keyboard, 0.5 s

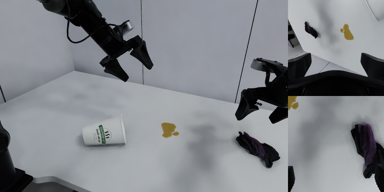R 284 345 497, -30 91 27, 95 25 21, 100. L -21 278 627, 64 77 -4, -67 58 47, 100. Camera 488, 0 50 87, 100 0 0

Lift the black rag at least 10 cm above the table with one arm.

R> d34 f36 w3 i2 q10 l7
